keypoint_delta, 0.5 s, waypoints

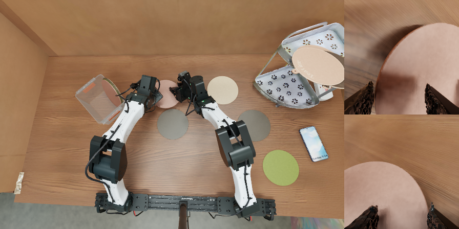R -40 892 396, -66 51 55, 74 33 59, 46. L -145 874 336, 7 91 42, 77 -32 56, 48. Camera 945, -6 96 27, 100 6 0

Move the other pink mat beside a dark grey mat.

R469481417493490493488494497 L506486436525489496529497513
